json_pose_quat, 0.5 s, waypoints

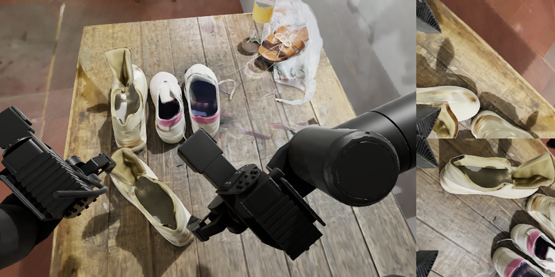R 308 38 176, 34 22 -92, 60 -80 4, 108. L 360 294 182, 27 21 -94, 63 -78 1, 102. Camera 159 77 714, 46 -7 -89, -15 -99 0
{"right": {"position": [0.308, 0.038, 0.176], "rotation": [0.048, -0.926, -0.316, -0.200], "gripper": 0.108}, "left": {"position": [0.360, 0.294, 0.182], "rotation": [0.055, -0.928, -0.327, -0.167], "gripper": 0.102}}

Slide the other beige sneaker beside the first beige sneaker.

{"right": {"position": [0.355, -0.009, 0.196], "rotation": [0.049, -0.931, -0.315, -0.177]}, "left": {"position": [0.335, 0.234, 0.180], "rotation": [0.057, -0.929, -0.324, -0.168], "gripper": 0.101}}
